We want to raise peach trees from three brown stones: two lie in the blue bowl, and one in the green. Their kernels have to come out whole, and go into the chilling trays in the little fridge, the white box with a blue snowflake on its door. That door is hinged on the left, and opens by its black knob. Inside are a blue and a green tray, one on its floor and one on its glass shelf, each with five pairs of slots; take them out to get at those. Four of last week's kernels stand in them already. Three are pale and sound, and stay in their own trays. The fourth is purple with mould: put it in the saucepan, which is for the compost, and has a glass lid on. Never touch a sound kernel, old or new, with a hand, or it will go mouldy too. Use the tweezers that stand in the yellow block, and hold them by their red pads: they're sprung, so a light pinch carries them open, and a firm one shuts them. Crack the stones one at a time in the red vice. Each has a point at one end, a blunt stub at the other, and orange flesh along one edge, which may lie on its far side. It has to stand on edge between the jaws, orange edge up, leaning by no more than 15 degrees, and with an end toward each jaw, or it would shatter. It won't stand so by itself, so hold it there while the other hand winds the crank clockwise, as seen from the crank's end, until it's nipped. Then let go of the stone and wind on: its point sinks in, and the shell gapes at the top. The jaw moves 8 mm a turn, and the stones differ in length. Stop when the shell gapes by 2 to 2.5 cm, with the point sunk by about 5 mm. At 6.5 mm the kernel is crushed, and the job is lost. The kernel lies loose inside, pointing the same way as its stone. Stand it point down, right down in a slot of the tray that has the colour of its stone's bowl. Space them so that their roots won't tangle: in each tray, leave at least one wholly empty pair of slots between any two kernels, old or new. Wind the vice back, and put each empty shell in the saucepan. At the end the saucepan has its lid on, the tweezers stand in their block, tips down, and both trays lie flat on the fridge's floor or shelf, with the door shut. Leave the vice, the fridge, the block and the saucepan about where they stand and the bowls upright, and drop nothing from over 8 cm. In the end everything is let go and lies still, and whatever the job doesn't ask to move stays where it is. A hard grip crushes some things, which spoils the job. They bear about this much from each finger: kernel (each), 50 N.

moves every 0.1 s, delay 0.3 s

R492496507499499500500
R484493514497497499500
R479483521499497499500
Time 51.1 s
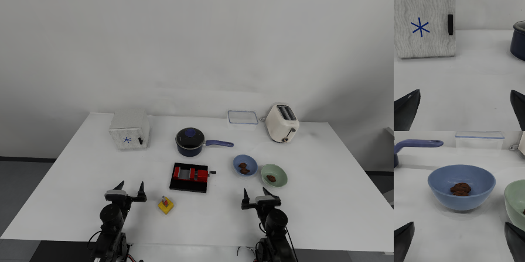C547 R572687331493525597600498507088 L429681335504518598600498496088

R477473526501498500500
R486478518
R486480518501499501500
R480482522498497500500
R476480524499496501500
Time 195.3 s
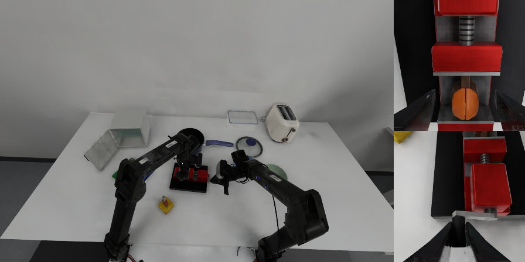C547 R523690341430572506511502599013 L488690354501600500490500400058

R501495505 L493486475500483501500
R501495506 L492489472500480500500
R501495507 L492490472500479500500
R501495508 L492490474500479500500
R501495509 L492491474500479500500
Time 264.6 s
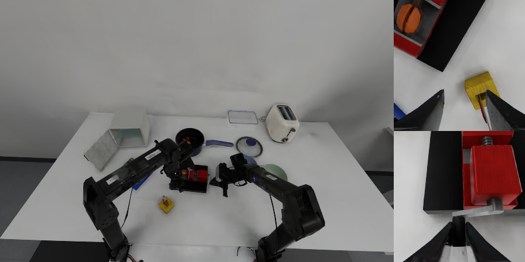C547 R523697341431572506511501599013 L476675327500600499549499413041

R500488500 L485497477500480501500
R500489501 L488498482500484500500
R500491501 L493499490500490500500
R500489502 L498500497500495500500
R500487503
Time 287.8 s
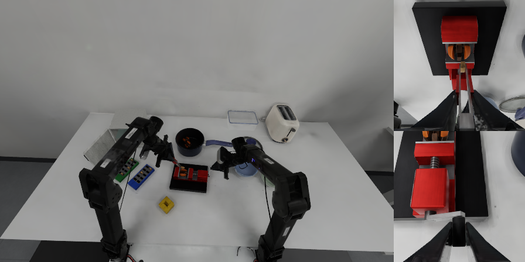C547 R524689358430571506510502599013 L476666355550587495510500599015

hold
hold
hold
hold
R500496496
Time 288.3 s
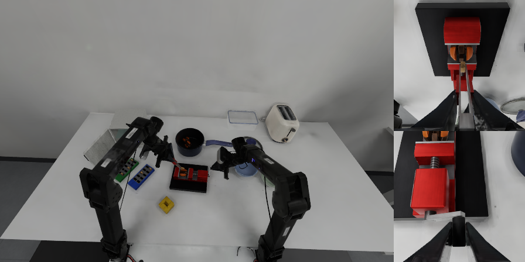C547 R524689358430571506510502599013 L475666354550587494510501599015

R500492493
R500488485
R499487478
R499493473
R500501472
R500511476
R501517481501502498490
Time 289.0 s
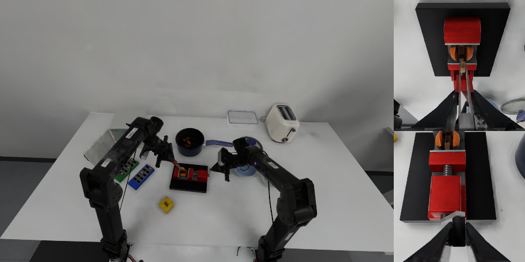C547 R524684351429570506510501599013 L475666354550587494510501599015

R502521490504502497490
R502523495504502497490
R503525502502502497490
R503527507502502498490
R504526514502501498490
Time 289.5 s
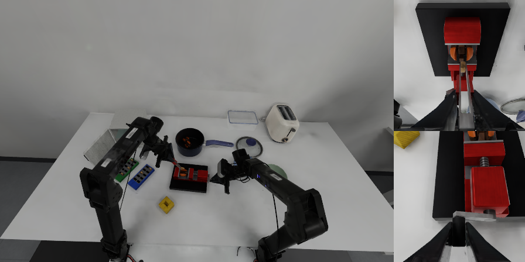C547 R523692340429570505510503599013 L475666354550587494510501599015

R504522519
R503515523 L494495496502502507490
R504510526 L488491493505504515490
R504502528 L484492490507505520490
R504496529 L483494488507505521490
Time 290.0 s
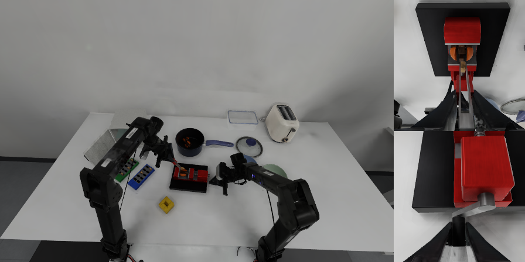C547 R523702345429570505510504599013 L475666355548588495511500599015

R504488526502501498490 L481498489507505521490
R503481523503501498490 L480503489507505521490
R502476515 L480506489507505521490
R502474507 L480507489507505522490
R502474498 L480507490508505522490
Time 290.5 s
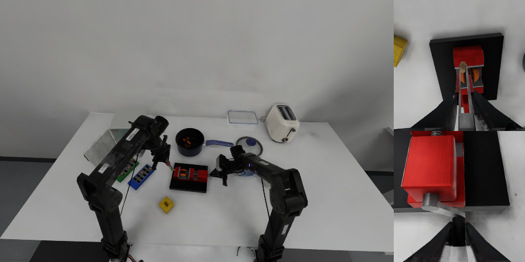C547 R524698357430571505510503599013 L466664349514599504522493597015

R501473492 L479506492508505521490
R500478484 L479506493509504521490
R500483479 L480505493509504521490
R501491481 L481505492509505521490
R501497485 L480504492509505521490
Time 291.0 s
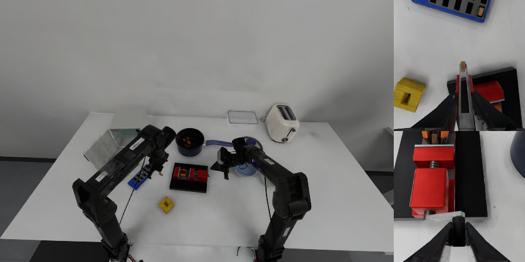C547 R524687356429570507510501599013 L458668344484598513533493594015

R502501493 L480504493509504521490
R503502498 L480504493510504521490
R503503501 L481506494510504521490
R503503502 L483507494510505521490
R503502502501501498529 L485509495510505520490
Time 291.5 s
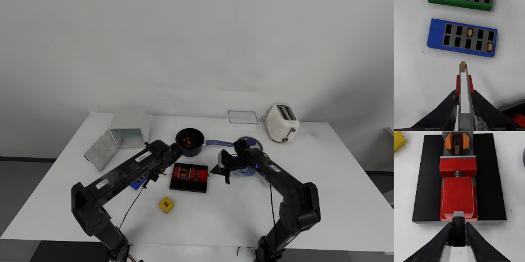C547 R524684350429570506510503599013 L450672339455585527544495590015

R503503502501501498529 L487510496510505520490
R502502502501501498521 L488511498510505520490
R502501504 L489512498510505521490
R504493503 L493510499507503513490
R506487502 L497508500505501505490
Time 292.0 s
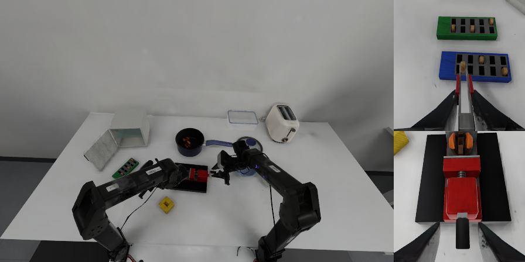C547 R523685349430571505510503599040 L443678336434563541553500585015

R507485501 L498506501503500501490
R506487500 L498506501
R504489499 L498504501
R504490499 L498503500
R503490500 L498503500
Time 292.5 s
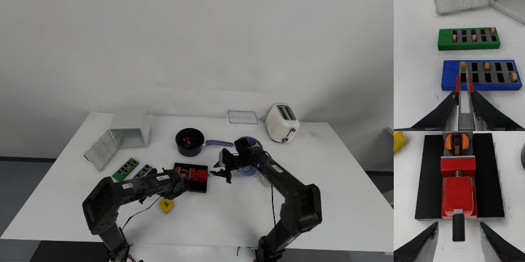C547 R525681349431572506511503599040 L442683335429553546555501584015

R503490500 L498504500
R503490500 L498504500
R502492499 L498501500
R501495499 L498499500
R500496500 L498498500
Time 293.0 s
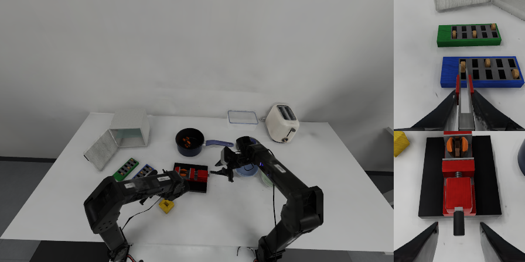C547 R527677349431572506511503599040 L442686335429553546555501584016

R500496500 L498498501
R499496500 L498498501
R499497500 L498498500
R500497500
hold
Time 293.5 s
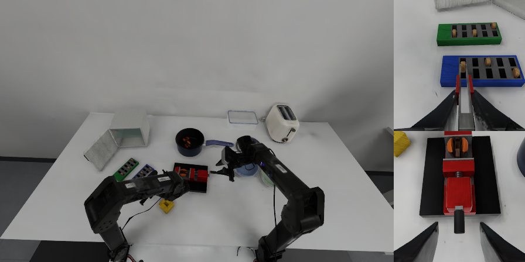C547 R527677349431572506511503599040 L442686335429553546555501583016

hold
hold
hold
hold
hold
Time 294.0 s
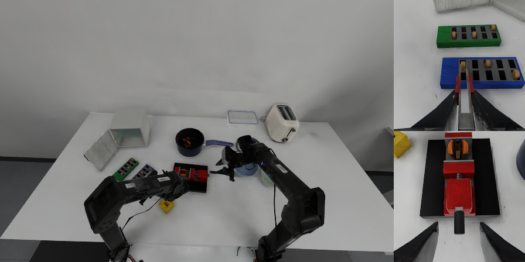C547 R527676349430571506511502599040 L442685335428552547555501583016

L500503500
L500506501
L501507501
L501505502
L501502501
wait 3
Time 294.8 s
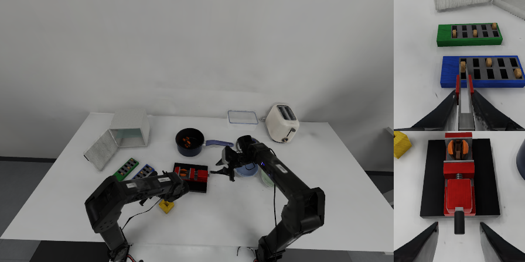C547 R527676349430571506511502599040 L441687335428552547555501583016

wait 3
L500501501
hold
L500503500
L500506500
L500507500
L500508500
L500508500
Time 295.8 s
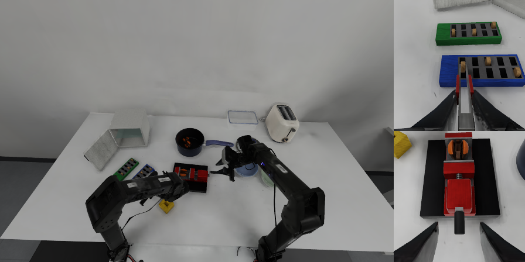C547 R527676349430571506511502599040 L442688335428552547555501583016

L500508500
L500504500
hold
hold
hold
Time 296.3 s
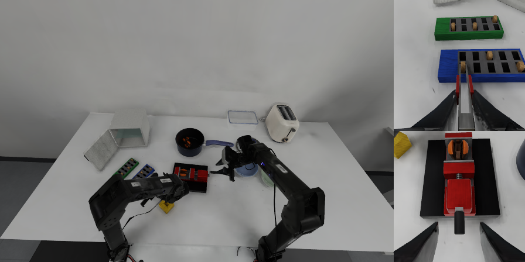C547 R527676349430571506511502599040 L442691335429552547555501583016

L499500500500500500509
hold
hold
hold
hold
hold
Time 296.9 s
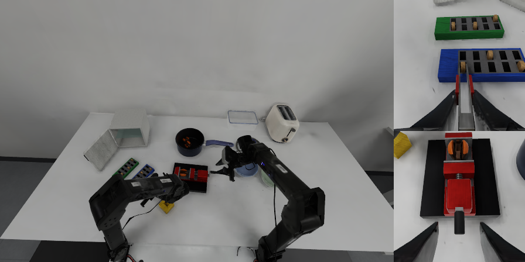C547 R527676349430571506511502599040 L442691335429552547555501583017

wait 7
L503495498
L505490497
L506485496
L506484495
L508478492
L509472490498501499500
L508479490493507499500
L506489491488513499500
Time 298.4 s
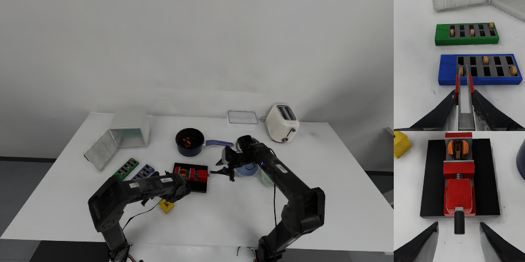C547 R527676349430571506511502599040 L444684335429551548556500583017

L507497492485516498500
L510500492484517498500
L511501492484518498500
L511501492485519498500
L512501492485519498500
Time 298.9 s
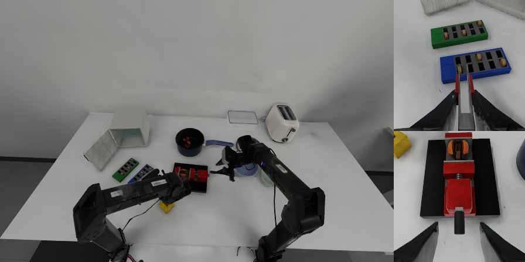C547 R527676349430571506511502599040 L448677331440560552571510570017

L513501492485519498500
L513501492485518497500
L512500491485518497500
L513500491485519497500
L514499492486519497500
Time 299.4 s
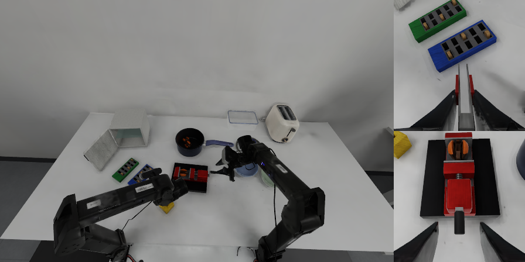C547 R527676349430571506511502599040 L452677328457573552588521543017

L514498493486519496500
L514498493486519496500
L514498493486519496500
L515498492486518496500
L515497492486518496500
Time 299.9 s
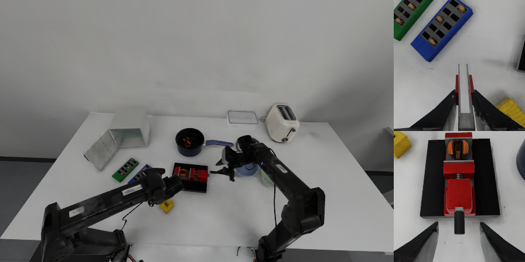C547 R527676349430571506511502599040 L455676323472585544596525511017

L514497492486519496500
R485502501500500497528 L512498492487517496500
R470504502500500495528 L511498493489515496500
R464507503499500493516 L511498494490513496500
R465509505499501492500 L511498494490513496500
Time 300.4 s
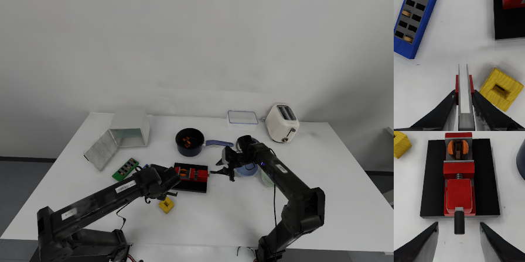C547 R526676350431572506511502599052 L460675320485594531595522479017

R466508506499502492500 L512498494490513496500
R466508505499502493500 L511497494491513496500
R466508505499502492500 L511497494491513496500
R467509505500502492500 L511497494490512496500
R470509504499502492500 L511498494491511496500
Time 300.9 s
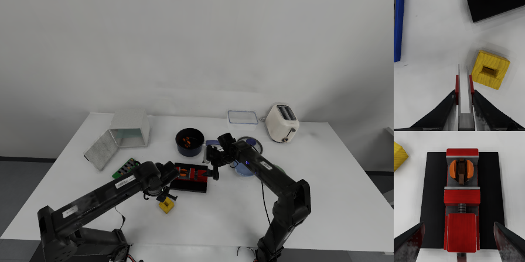C547 R507678350438579503508502600068 L462674317492598518590515458017

R481508502499502494500 L509498495494508497500
R486507503499502495500 L509498496495507497500
R486506503499502495500 L509498497495506496500
R485507502500502495500 L508498497495506496500
R488507501500501496500 L507498498496505497500
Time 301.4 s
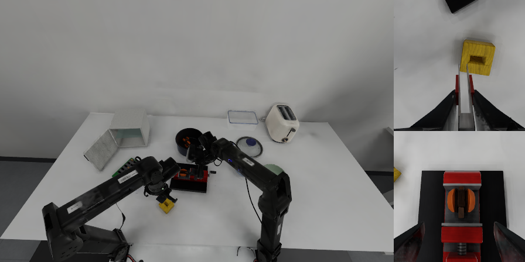C547 R495679352445584503509502600068 L464674315495600507582508444017

R490506502500501497500 L507498498497504497500
R491506502499501497500 L507498498497503497500
R493506503500501496500 L507498498497503496500
R494506501500501497500 L507499499497503496500
R494506501500501497500 L507499499497503497500
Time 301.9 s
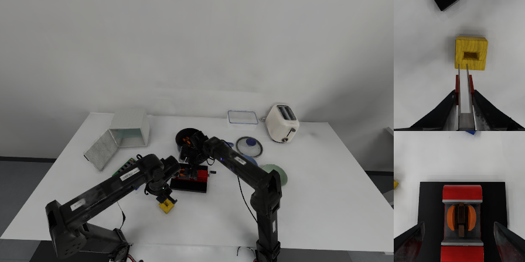C547 R488680352448586503509502600068 L465673314496600502578504438017

R494506502500501497500 L508498499498502497500
R497506502 L507498499499501497500
R499505501 L506498499499501497500
R500504501 L506499499499501497500
R500505502 L506499499499500497500
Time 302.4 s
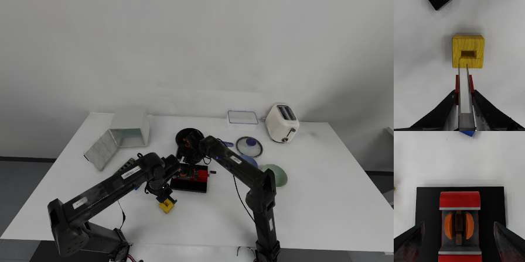C547 R486681353451587503509502600068 L466673314497600500576503435017

R500505502 L506499500499500497500
R500505502 L505499500
R500504501 L504499500
L502500501
hold
